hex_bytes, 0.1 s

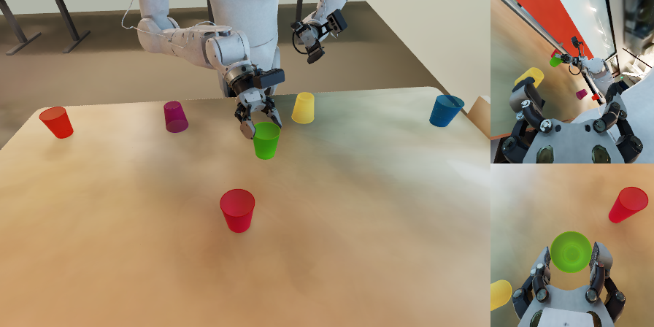R 41 440 562, 40 57 -71, -87 0 -49, 78. L 184 356 915, -31 -14 -94, -58 -76 31, 119. Camera 552, -2 70 71, 100 3 0

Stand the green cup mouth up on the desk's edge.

72A8446D77D480381289D800800800800800800000
